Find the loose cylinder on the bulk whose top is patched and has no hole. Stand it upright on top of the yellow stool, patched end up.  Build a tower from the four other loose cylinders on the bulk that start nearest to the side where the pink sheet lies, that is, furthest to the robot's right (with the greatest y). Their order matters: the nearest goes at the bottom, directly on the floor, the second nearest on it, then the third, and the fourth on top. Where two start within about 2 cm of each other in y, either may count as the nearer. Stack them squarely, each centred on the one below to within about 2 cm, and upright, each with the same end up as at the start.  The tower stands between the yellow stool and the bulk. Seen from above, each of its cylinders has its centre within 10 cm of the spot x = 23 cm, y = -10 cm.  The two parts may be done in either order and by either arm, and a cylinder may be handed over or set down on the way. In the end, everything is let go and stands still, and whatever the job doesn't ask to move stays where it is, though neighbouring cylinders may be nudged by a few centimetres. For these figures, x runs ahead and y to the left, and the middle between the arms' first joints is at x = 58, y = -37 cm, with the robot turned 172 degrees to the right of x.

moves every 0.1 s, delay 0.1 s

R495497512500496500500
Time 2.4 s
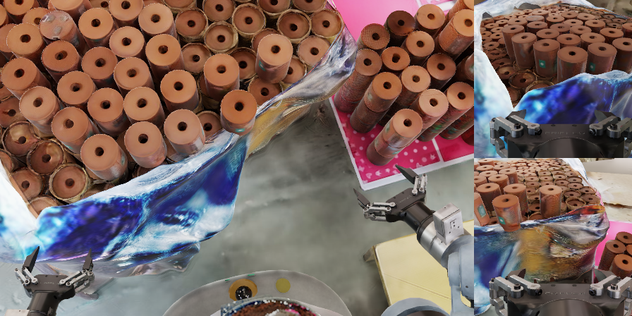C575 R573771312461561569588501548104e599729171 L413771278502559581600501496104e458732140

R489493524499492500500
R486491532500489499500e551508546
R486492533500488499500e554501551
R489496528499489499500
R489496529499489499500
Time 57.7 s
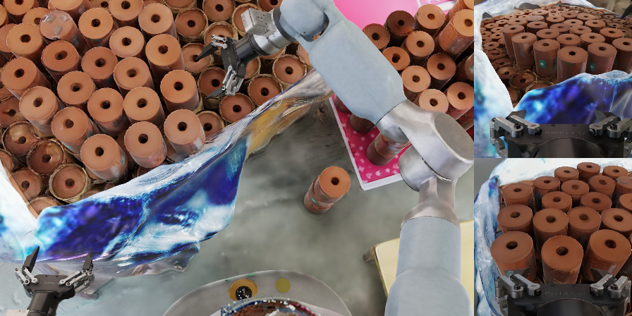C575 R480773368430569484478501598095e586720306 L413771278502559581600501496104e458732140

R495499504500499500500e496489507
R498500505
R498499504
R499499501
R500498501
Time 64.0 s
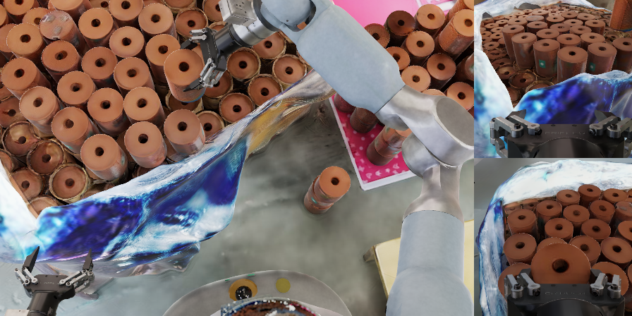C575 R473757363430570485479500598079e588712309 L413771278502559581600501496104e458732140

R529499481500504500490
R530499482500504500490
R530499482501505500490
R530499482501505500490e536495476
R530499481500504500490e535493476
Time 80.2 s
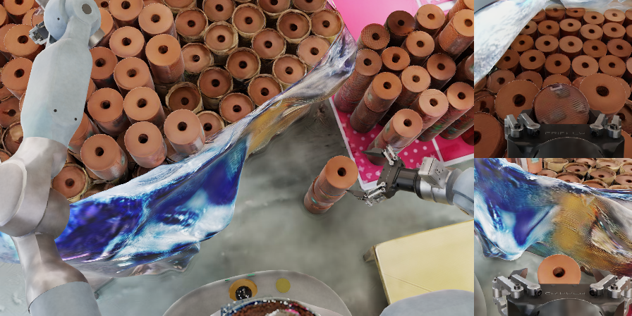C575 R568800322435569531543500590099e647675251 L392771405456579542571502571079e419705284

L505443506
L505464505
L504484505
L504497502
L504497502
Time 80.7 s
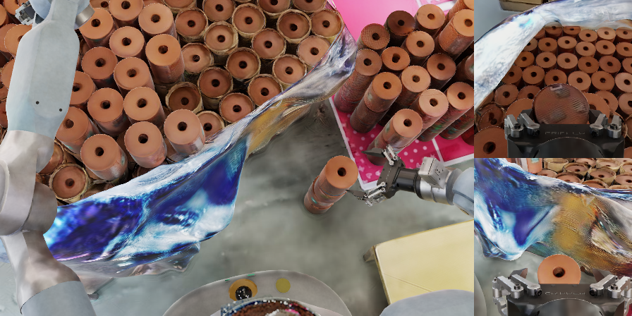C575 R568800322435569531543500590099e647675251 L393754406456579543571501570079e416699284

L504497502
L504497502
L504497502
L503497502
L502498502
L502498502
L501498501
L501498501
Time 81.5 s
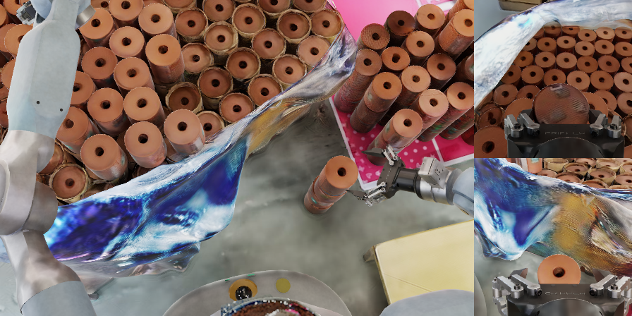C575 R568800322435569531543500590099e647675251 L393754406456579543571501570079e416699284

L500498501
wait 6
L513499497501501500490
L526499492500502500490
L537502490500506500490
L539502490500509500490
L533503489500508500490e487501492
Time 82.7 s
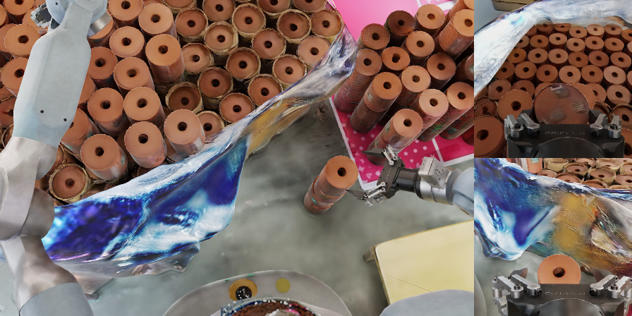C575 R568800322435569531543500590099e647675251 L404753404458578546575500567079e414701282

L533502489500508500490e488497493
L533499489500510502490
L532499491500509501490
L534503489499509500490
L534504487499509500490e493495497
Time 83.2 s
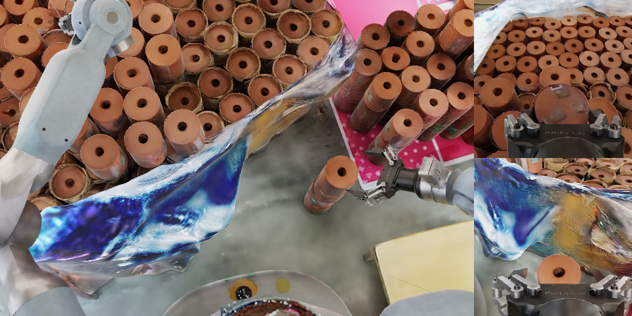C575 R568800322435569531543500590099e647675251 L420753399466578552584500555079e409702278

L532503488500508500490e493491498
L531499490500508501490
L534499490500509501490
L532500490500509501490
L532502488500509500490e497491500
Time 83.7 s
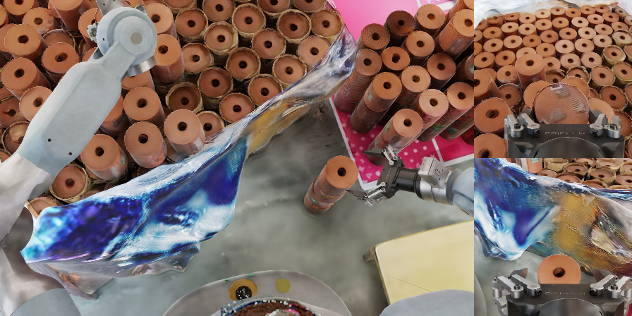C575 R568800322435569531543500590099e647675251 L437753395474578556591500542079e407700277

L533503487499509500490e497488501
L530500490500508501490
L533499491500508501490
L536501489500509500490
L534501489500509500490e502490504
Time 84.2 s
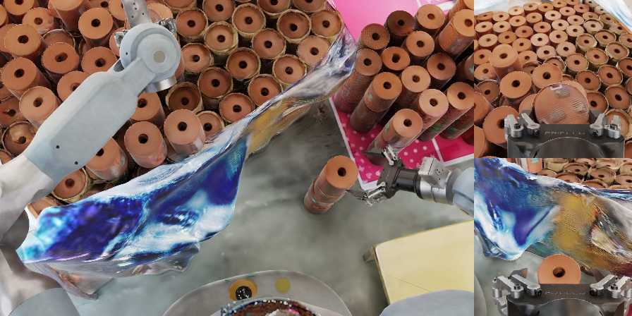C575 R568800322435569531543500590099e647675251 L453753390482579559596500528079e407698278

L533502489500508500490e502487504
L532500489500509501490
L533500490500509501490
L533502489500508500490
L535502489500509500490
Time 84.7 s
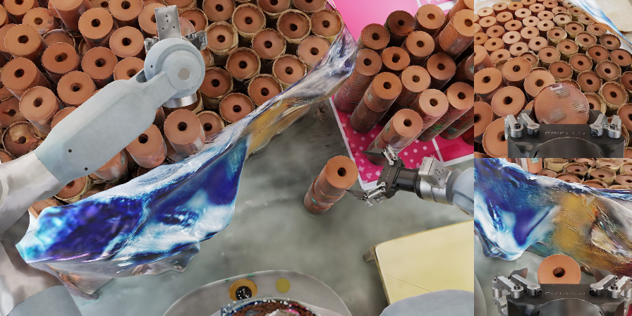C575 R568800322435569531543500590099e647675251 L470754385491579561599500514079e408694280

L533503489500509500490e506491506
L531511489500508500490e506492506
L529515490500508501490
L527517490500508501490
L522524491499509500490
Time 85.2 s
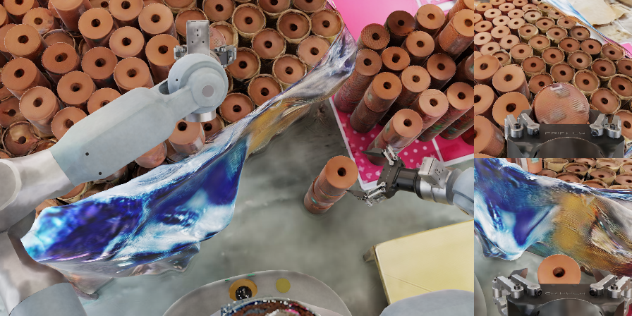C575 R568800322435569531543500590099e647675251 L486757381500578562600500499079e411693282

L516533493499509500490
L511534494499507501490
L506534495499505501490
L504530498499504500490e501504500
L500528498499503500490e501502500
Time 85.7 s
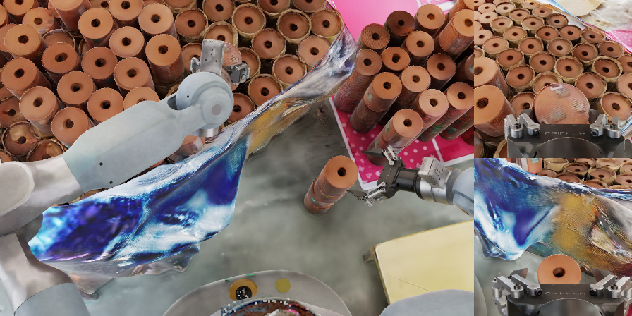C575 R568800322435569531543500590099e647675251 L493771378509578562599500485079e413698282

L499521500500503501490
L500514500
L499514499
L500512500
L500512499
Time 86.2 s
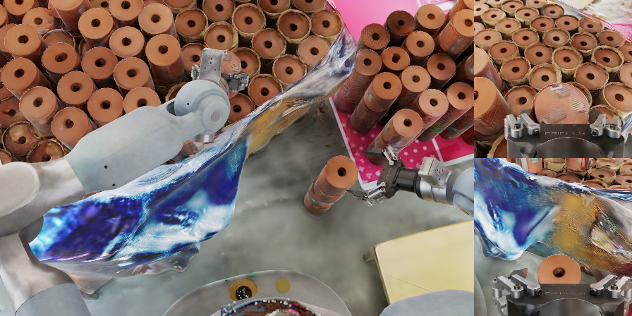C575 R568800322435569531543500590099e647675251 L493779378511578561598501482079e413699282

L500511500e502497502
L501509500e503496503
L500507501
L500506501
L500507500
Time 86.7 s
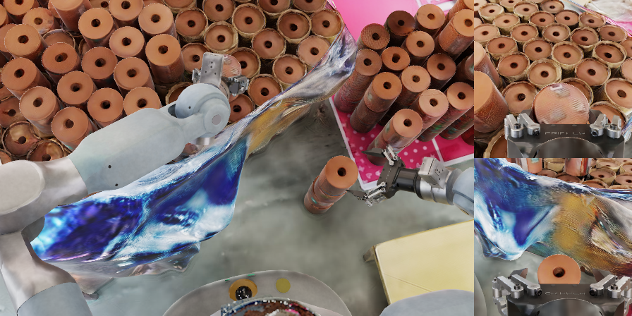C575 R568800322435569531543500590099e647675251 L493783378511579561598501482079e414699282

L501507499
L500505499
L501503500
L500502500
L500502500
L500502500
L500502500
L500502500
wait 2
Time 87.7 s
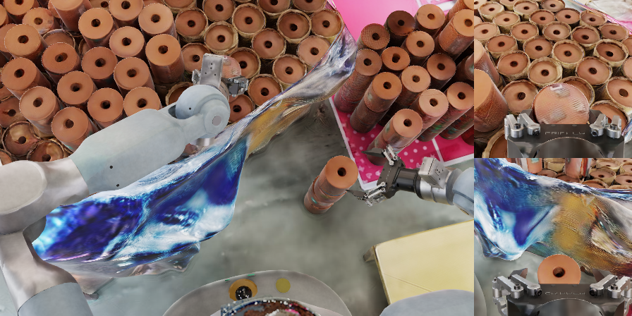C575 R568800322435569531543500590099e647675251 L493785378511579561598501482079e414700282

hold
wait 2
L500500499500500500522
L500500499500500500522
L500500499500500500519
L500501499500500500506
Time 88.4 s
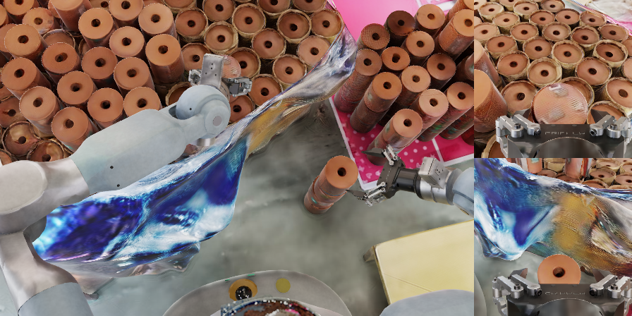C575 R568800322435569531543500590099e647675251 L493784378511578561598501482097e414700282

hold
L500502498
L500502498
L500502498
L500502498
L499502498
L499501499
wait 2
R500484500 L498489493
R500468500 L496477487
R494453506500496498500 L497462484
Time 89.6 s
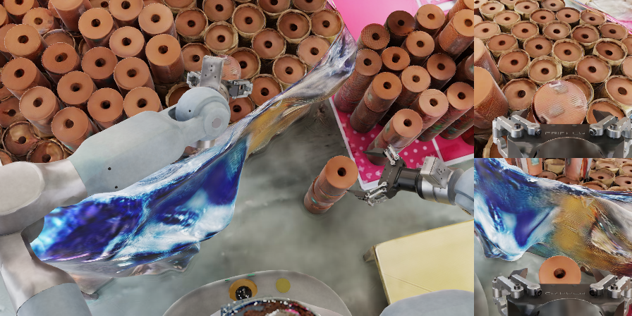C575 R568796321435569531544501590099e647673251 L493782376510579561598501482100e412699281

R485447510499492497500 L497455481
R474451523500490497500 L491455479502501499500
R467461530500490496500 L485458480503501499500
R466473530500491497500 L477473484503501500500
R470481528501493498500 L477483489
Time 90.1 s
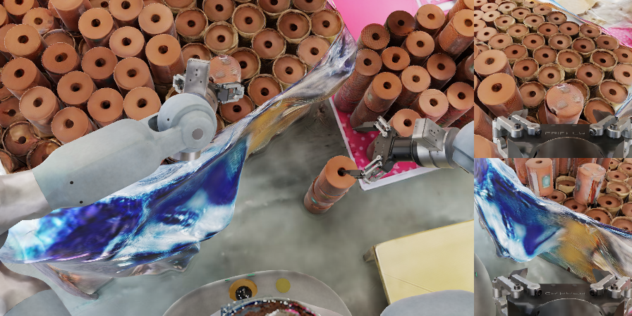C575 R558775329437575519530501595099e646670250 L487763366511577562598500482100e402691275

R474487527501494499500 L474490491501500500500
R474489528501494499500 L474492493502500499500
R474491529500495498500 L472493494
R473492528500495498500 L471495493
R472492529501494499500e478545533 L472495494502500500500
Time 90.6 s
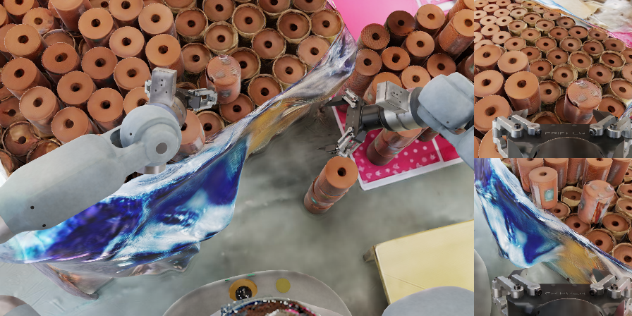C575 R544771340439578510518501598099e642696260 L473759362512576564598500482100e390688263

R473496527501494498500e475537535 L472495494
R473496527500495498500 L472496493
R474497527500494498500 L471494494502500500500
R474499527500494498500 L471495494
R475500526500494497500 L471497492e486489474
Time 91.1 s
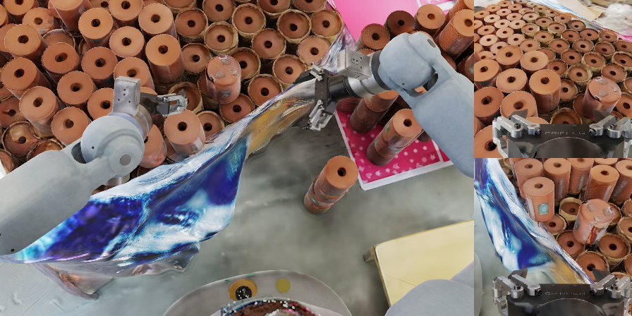C575 R529770352441581503505500600099e629712278 L459756358512574567598500482100e382685251

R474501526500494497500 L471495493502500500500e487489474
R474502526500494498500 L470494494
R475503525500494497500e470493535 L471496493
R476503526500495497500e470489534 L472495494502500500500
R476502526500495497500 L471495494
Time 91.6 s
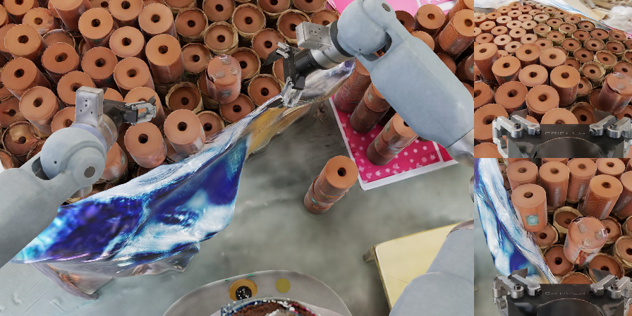C575 R514771363445584496493500600099e613714295 L444754355512572568598501482100e376682237

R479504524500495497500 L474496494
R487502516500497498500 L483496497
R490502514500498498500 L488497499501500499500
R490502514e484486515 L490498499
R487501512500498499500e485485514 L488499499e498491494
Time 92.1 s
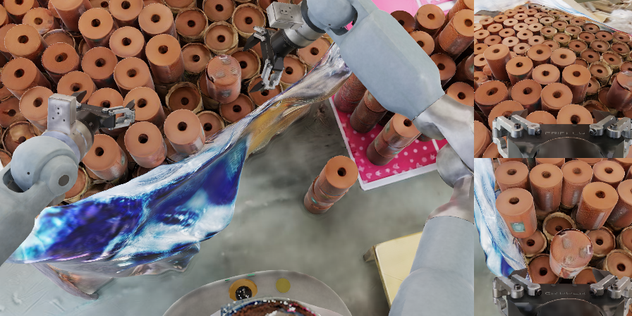C575 R505772372449585493486500599099e599711305 L435752352513571569598500481100e373681228

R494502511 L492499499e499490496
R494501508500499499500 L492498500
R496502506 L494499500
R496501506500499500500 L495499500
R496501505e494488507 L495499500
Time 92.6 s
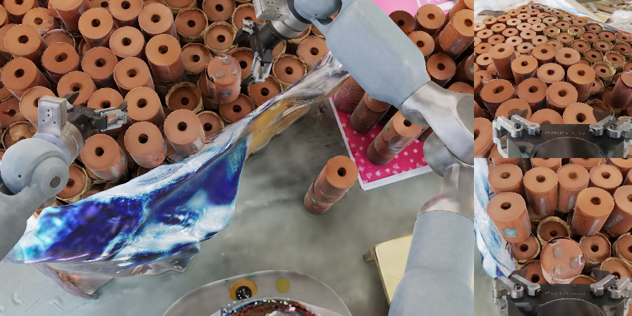C575 R500773375450586491484500599099e593707310 L432752351513571569598500481100e373679226

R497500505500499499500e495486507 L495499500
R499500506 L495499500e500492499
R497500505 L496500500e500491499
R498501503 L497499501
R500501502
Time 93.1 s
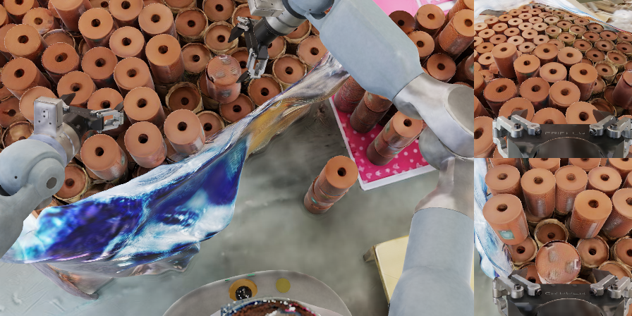C575 R498773377450586491482500598099e590704312 L431752351513571569598500481100e373677225

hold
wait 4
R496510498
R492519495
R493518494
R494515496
